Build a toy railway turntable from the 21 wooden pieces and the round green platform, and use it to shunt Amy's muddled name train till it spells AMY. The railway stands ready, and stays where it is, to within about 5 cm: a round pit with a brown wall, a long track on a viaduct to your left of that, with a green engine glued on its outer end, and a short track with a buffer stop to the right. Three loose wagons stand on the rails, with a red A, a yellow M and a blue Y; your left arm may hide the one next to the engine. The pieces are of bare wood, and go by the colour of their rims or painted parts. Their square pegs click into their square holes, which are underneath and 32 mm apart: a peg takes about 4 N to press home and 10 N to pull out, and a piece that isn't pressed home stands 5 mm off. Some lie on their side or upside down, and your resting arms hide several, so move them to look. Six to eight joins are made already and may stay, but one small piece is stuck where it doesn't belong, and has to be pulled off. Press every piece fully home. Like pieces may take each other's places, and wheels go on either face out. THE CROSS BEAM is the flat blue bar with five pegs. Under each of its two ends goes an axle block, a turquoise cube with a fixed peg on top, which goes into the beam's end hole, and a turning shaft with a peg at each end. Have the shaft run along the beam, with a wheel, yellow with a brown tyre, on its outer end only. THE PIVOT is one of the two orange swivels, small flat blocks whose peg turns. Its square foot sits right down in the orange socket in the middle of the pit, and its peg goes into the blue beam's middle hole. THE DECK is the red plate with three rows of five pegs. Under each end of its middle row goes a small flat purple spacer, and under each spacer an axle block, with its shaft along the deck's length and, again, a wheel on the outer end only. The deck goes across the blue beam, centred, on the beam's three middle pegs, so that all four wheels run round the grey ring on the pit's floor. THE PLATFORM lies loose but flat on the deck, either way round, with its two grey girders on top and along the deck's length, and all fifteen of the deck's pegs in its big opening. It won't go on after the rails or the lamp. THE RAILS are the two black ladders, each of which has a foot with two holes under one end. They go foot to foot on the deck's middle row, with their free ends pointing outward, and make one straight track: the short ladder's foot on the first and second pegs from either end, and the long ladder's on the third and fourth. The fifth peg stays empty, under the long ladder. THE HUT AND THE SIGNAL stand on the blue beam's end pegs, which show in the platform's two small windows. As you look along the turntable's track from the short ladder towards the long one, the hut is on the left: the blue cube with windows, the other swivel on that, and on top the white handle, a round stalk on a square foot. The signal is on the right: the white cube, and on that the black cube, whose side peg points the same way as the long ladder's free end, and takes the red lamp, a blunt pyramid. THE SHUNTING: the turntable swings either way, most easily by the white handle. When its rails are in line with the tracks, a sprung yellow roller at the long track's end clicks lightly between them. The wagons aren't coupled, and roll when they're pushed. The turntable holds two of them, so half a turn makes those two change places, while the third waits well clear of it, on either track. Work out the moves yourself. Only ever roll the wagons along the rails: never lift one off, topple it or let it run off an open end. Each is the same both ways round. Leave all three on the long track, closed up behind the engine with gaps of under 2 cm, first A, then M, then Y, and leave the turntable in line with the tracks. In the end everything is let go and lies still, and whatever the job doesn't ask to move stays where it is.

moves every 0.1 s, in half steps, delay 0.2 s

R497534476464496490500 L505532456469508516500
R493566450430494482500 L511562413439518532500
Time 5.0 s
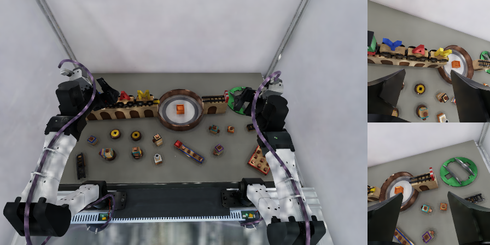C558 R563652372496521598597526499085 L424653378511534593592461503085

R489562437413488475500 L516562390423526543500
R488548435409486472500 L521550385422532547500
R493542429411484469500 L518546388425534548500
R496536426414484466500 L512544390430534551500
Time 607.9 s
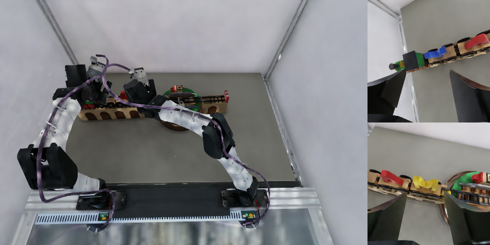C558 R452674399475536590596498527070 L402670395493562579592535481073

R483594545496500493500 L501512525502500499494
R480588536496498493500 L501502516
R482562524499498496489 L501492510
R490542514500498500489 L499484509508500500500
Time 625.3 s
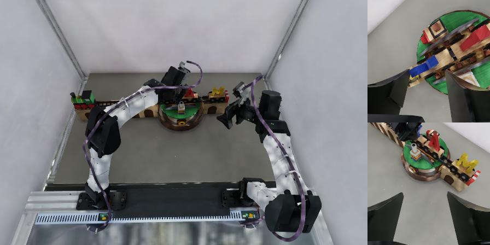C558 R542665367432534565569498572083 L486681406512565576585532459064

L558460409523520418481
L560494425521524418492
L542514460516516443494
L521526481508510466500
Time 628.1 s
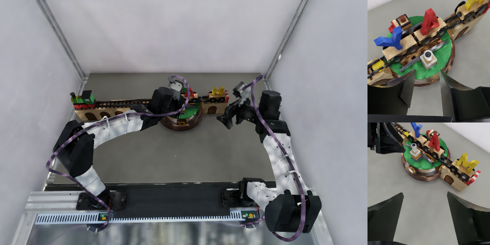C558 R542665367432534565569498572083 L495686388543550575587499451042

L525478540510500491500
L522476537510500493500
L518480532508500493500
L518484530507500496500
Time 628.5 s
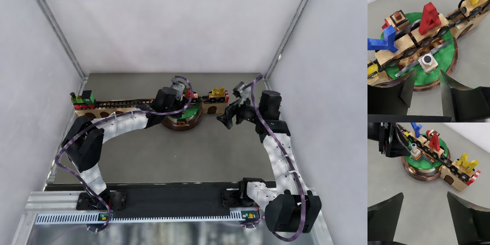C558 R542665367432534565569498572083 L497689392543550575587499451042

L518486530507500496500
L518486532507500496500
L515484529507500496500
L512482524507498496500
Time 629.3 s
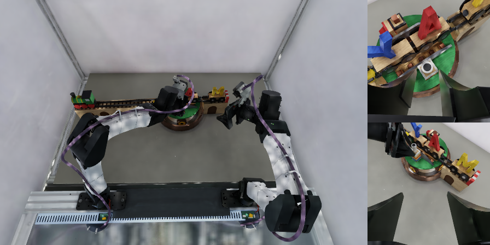C558 R542665367432534565569498572083 L498691394543550575587499451035

L509480516507498496500
L507486510
L503496503502500499492
L502500499500500500492
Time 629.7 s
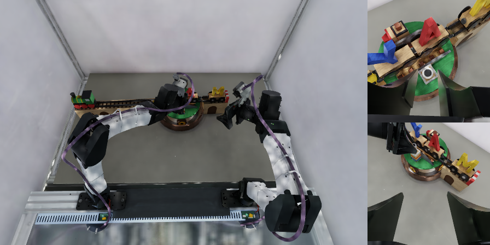C558 R542665367432534565569498572083 L500688397544547576587498451035

L501502497500500500494
hold
hold
hold
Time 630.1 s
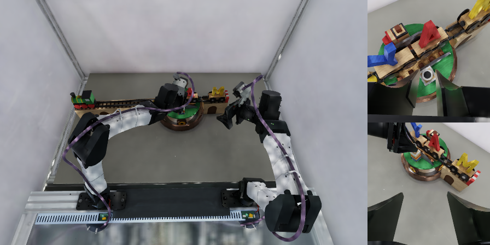C558 R542665367432534565569498572083 L500688397544547577587498451027

L499502498498500501480
L497504499499500503480
L497502499498500501479
L499504498499500503482
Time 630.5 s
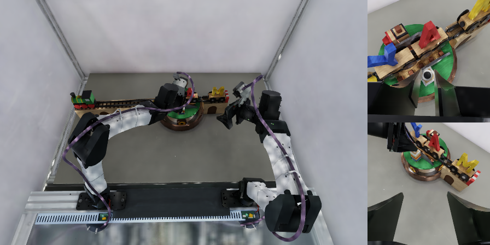C558 R542665367432534565569498572083 L500688397545546577587498451019

L499504498499500503482
L499502498499500503482
L496504499
L496504501
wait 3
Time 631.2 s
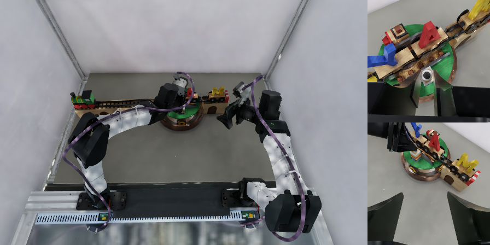C558 R542665367432534565569498572083 L500688397544547576587498451019

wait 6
L499504498500502500490
L499504498500504500490
L497504497500508500490
L496504493500512500490
L489504493500516500490
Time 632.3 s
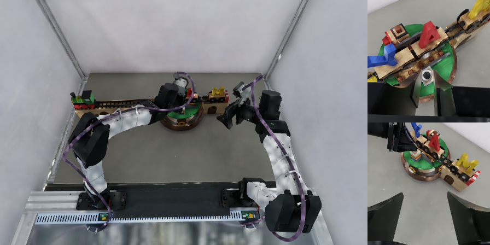C558 R542665367432534565569498572083 L500688397545547576587498450019

L483504493500520500490
L473504494500522500490
L467506494500524500490
L459506496500524500490
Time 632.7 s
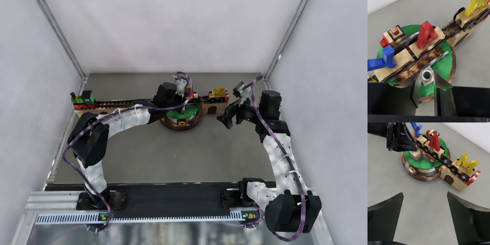C558 R542665367432534565569498572083 L500688397551547572582498443019

L452506500499524503490
L451506505499522503490
L452506509499522503490
L455508512501522502490
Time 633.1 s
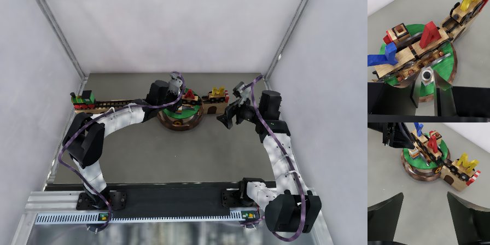C558 R542665367432534565569498572083 L496688397559547566575497434019

L456508514501522502490
L460508519501522502490
L463508522501522502490
L474508523499524503490
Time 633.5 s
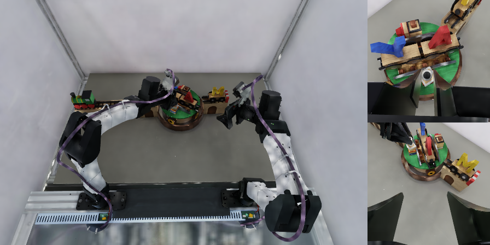C558 R542665367432534565569498572083 L490687400566546559568497427019

L479510521497526503490
L484510522496526501490
L486510523496528501490
L489510524498528501490
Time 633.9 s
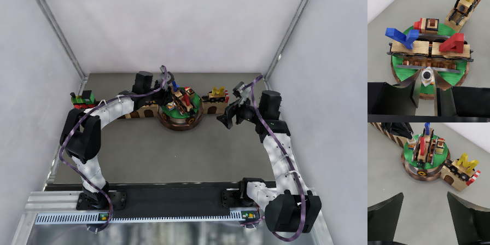C558 R542665367432534565569498572083 L486687404571547552560497420019

L491512524498528501490
L496512520496530501490
L501512516496530499490
L503512516494530500490
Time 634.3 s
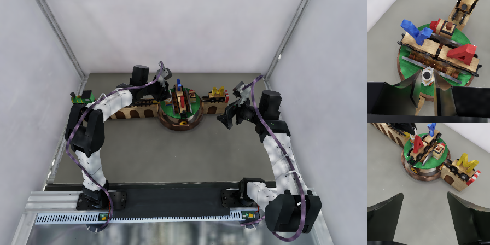C558 R542665367432534565569498572083 L485687411576547545551499414019

L504512513496528499490
L505512503494522500490
L504510501494518500490
L503510497494516500490
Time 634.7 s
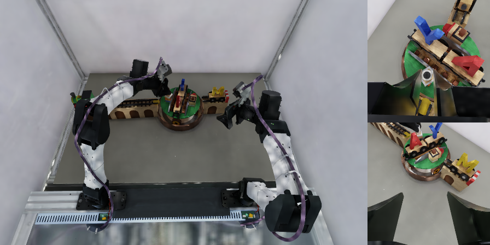C558 R542665367432534565569498572083 L486688416581547536541500409019

L503510497493516498490
L504508501495514497490
L503508503495512497490
L503508501496510499490
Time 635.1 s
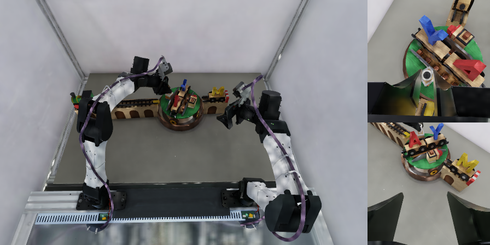C558 R542665367432534565569498572083 L486688417583547531536499407019

L502506499496506499490
L501504497497506497490
L499504496495504497490
L499504496497504497490
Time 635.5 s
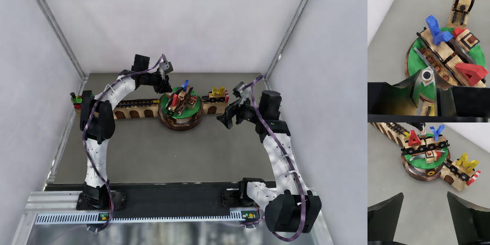C558 R542665367432534565569498572083 L487688419583547530534500406019

L498504494497504497490
L498504494
L498504494
L498504494
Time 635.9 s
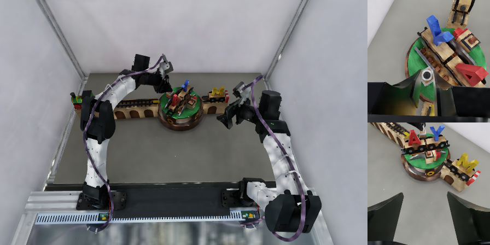C558 R542665367432534565569498572083 L487688419583547530534500406019

L498504494
L498504494
L500504494
L501504496
L501504496
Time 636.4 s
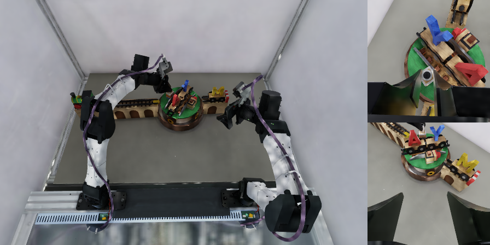C558 R542665367432534565569498572083 L487688419584546528532499405019

L501504496
L501504496
L501504496
L501504496
L501504496
L501504497
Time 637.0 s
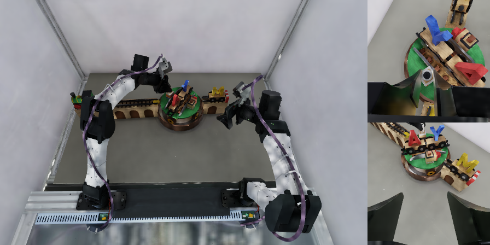C558 R542665367432534565569498572083 L487688419584546528532499405019

L501504497
R490490528483496486492 L501500497498500501525
R482482556467494475492 L500494500500500500525
R468476585464490465472 L499496498500500500523
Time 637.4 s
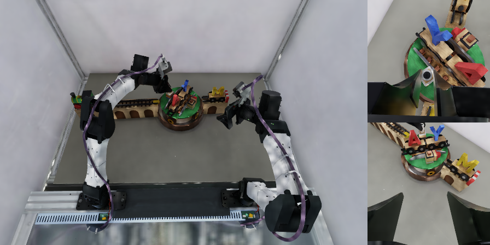C558 R542665367432535565569498573082 L487688419585545528532499405019

R466494599467490460478 L500492500500502500500
R459540584468490458466 L481476491
R452548576474486456481 L462458485
R436572578478484457486 L443434478504498499500
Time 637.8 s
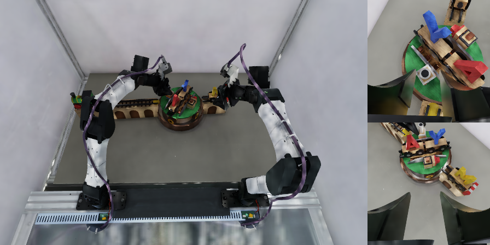C558 R534661383434555552562501578051 L486689418584547526532496405043

R428594579478482457500 L429406474505494496500
R428600564482484464500 L425358454513484494500
R434592550487486471500 L427328435517478493500
R462552526494492481500 L434324408519472492520
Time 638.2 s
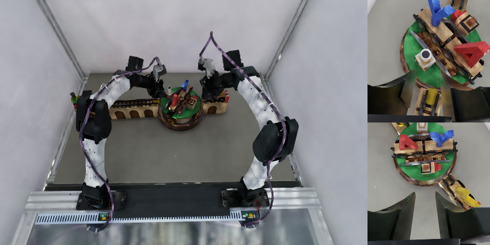C558 R520674396441571537552499585037 L476688414582550527536493407043

R484514515501496491500 L436328401518464490520
R501490510505500496500 L435358392517458488534
R507482508506500498500 L434382395517452486520
R507482508 L436420390520450483517
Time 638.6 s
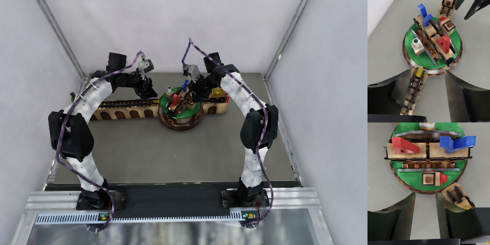C558 R514682398444577531549500587037 L466667396580546539545496411067

R507482508 L438446389524448482500
R507484508 L447488397520458483500
R506488506 L454510414517466486500
R506494505 L474500462515476489500
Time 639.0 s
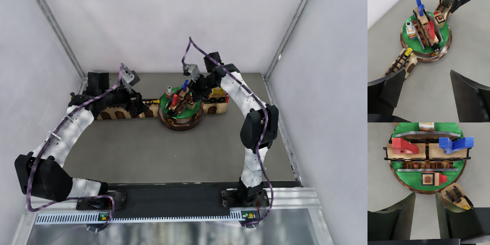C558 R514681399444577532548499587037 L457665373572542555562497421084

R504500501 L485486498512482492500
L493464525515486493500
L494458529515490493500
L495460525513492494500
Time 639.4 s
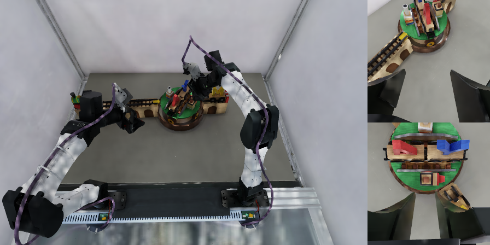C558 R515680399445577533548498588037 L454669365570540560566496425084

L496464522513492494500
L496466520511492496500
L498470515510494497500
L499476511508496498500
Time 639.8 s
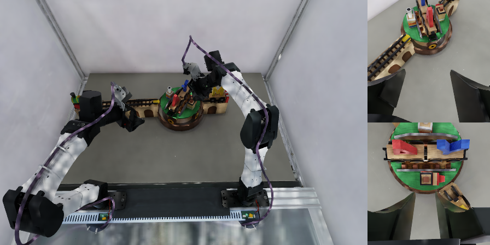C558 R515680399445577533548498588037 L454668367569537562568497427084

L500480506
L501486502
L502494499
hold
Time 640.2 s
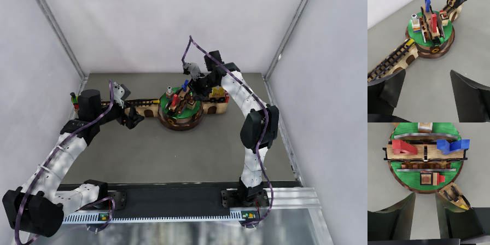C558 R515680399445577533548498588037 L453665368568534565570498428084

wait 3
R490514514503502501500
R482528522505502503500
R482530524505502503500
R481544520
R479554513
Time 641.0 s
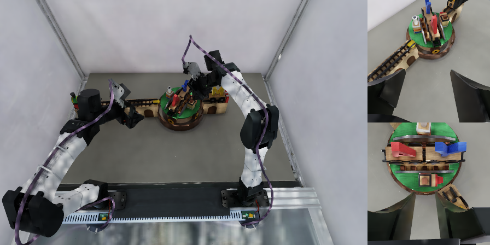C558 R514680401444575535549495587037 L453665368568534565570499428084

R480554508
R478548505
R480542502496502499500
R484540501
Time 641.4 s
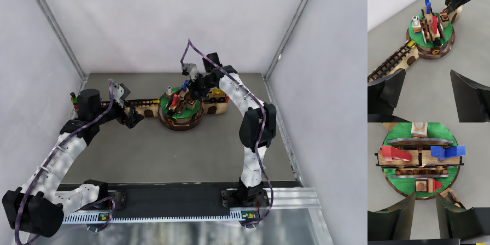C558 R512685403444575536549495587037 L453664368568534565570499428084

R485542498493502498500
R486544496491502499500
R488542495491502499500
R489536491493500498500
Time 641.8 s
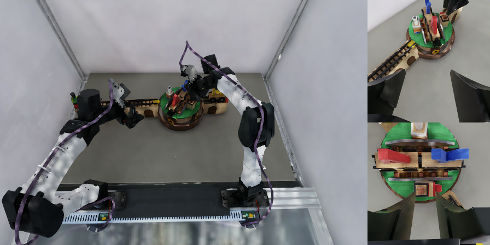C558 R511687404445575536549495587037 L453664368568534565570499428084

R490530488493500498500
R490526488493500498491
R491524490494500500491
R493524492494500500493
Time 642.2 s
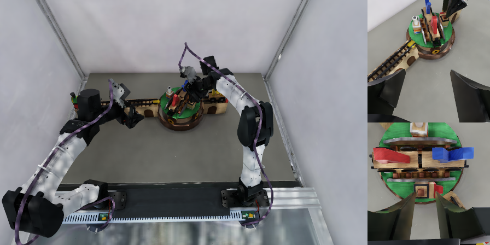C558 R511689403445576535549495587035 L453664368568534565570499428084

R493524492494500500500
R493524492494500500500
R493522492494500500500
R492516494496500499491
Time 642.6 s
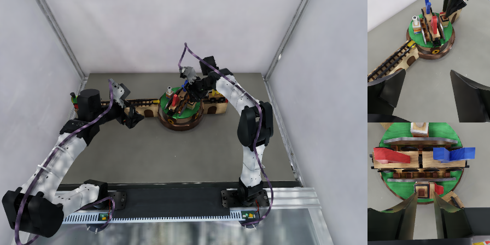C558 R511690403445576535549496587029 L453664368568534565570499428084

R495508497498500501491
R498500501500500500493
hold
hold
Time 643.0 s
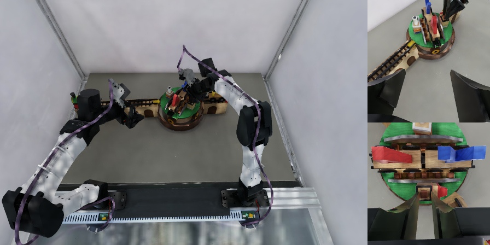C558 R510692402445577533549497587021 L453664368568534565570499428084

hold
R500500500500500500479
R500500500500500500479
R500500500500500500486
R500500500500500500488
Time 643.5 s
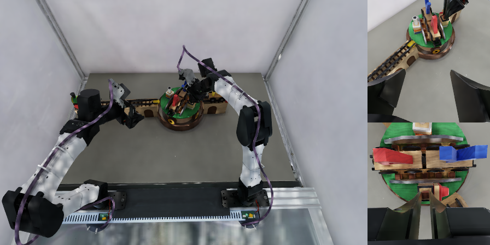C558 R510692402445577533549498587013 L453664368568534565570499428084

R502500499500500500488
R502500499500500500488
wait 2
R501500504500506500490
R502500506502510499490
R501500504503520501490
R501500504503528501490
R498500501503540501490
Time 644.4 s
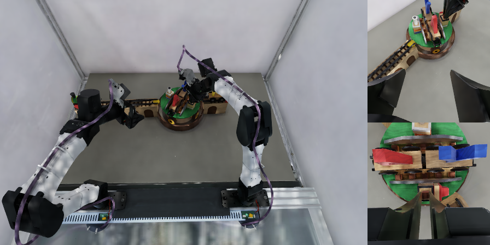C558 R510692402445577534551498586013 L453665368568534565570499428084

R496500501502548499490
R497500497500560500490
R496502495500568500490
R496504493501574502490
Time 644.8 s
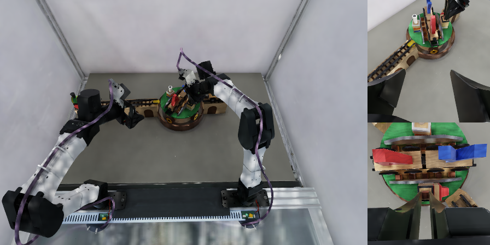C558 R509692400451577542564499577013 L453665368568534565570499428084

R497506490501578502490
R496506489500580500490
R494508487498580501490
R495508489498576501490
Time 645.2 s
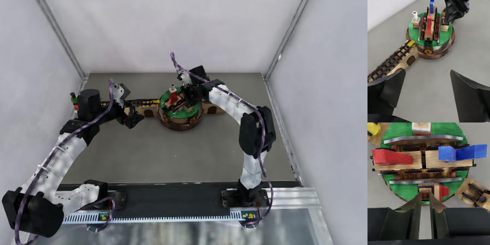C558 R505692397466577554584498554013 L453665368568534565570499428084

R495508489497570499490
R493508492497560499490
R494506494497554497490
R494506495497542497490
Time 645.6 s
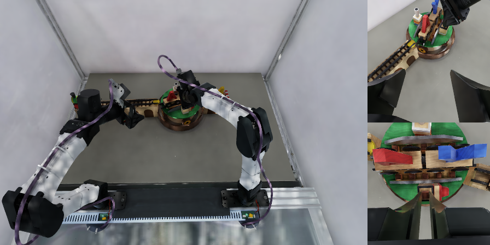C558 R502692395483576563596499527013 L453665368568534565570499428084

R493504498497534499490
R494504500497524499490
R494504500497516499490
R496504501497510499490
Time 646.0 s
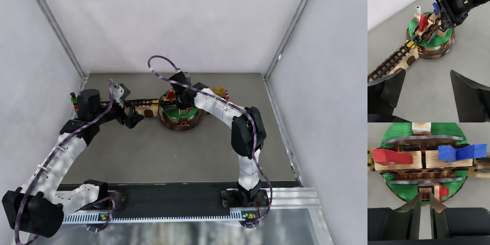C558 R499692395493576565599499512013 L453665368568534565570499428084

R498504501499506498490
hold
R503504501
R503504501
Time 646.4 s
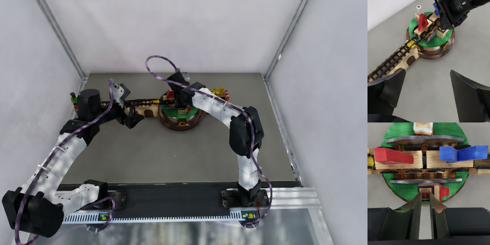C558 R499692395495576565600499510013 L453665368568534565570499428084

hold
hold
R503502501
R503502501
R503502501
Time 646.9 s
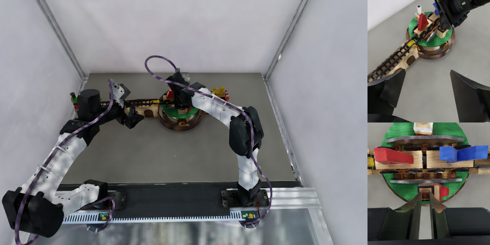C558 R499692395495576565600499508013 L453665368568534565570499428084

R503502501
R504502501
R503502501
R502500499500500500524
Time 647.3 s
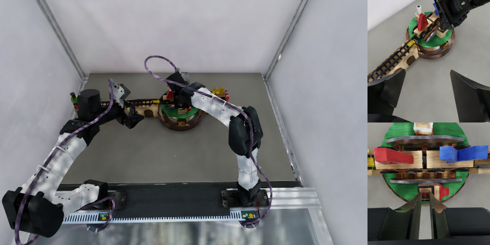C558 R498692395496576564600499508013 L453665368568534565570499428084

R500496500500500500524
R503498497499500498522
R508498493497500497500
R512482484
R514464472494502495500
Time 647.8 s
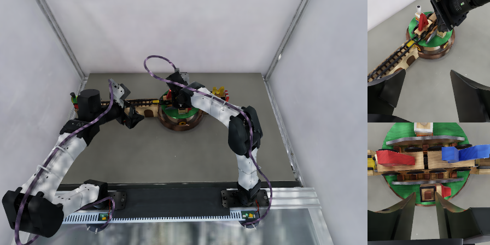C558 R498692395495576565600499508035 L453665368568534565570499428084

R507440477501500497500
R496414487511498503500
R464380518541486512510
R441354539567476519510
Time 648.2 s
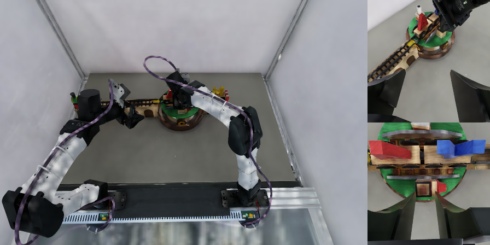C558 R499690392498578562600496508035 L453665368568534565570499428084

R436354545583472524520
R441360546592472526513
R459386538580478523510
R468406537567484521500
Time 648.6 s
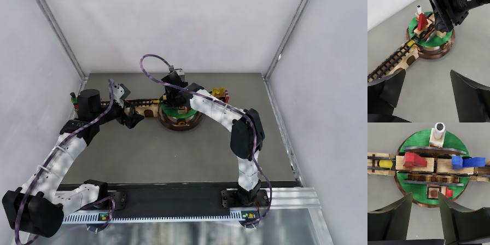C558 R492683395487562577598497519056 L453665368568534565570499428084

R480432536547490517500
R487452531533494513500
R493450523524496511500
R497454516520498511500
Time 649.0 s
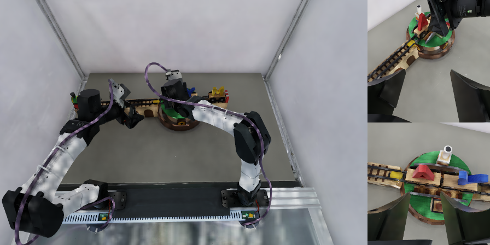C558 R489682399480547586597496525057 L453665368568534565570499428084

R501462510515498508500
R502466508513498507500
R504466507512498505500
R502466506512498505500
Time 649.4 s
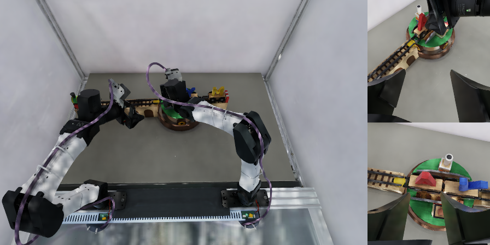C558 R488680400478543588597497525057 L453665368568534565570499428084

R501468504510498505500
R503468501508498506500
R503470501506500506500
R502472499504500505500
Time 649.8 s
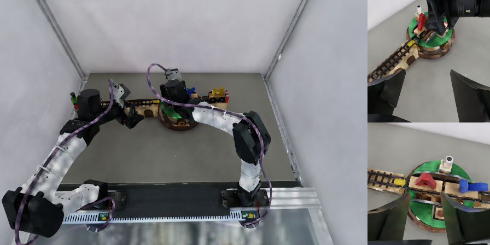C558 R487680401478541589596496526057 L453665368568534565570499428084

R502480499
R500490500
hold
hold
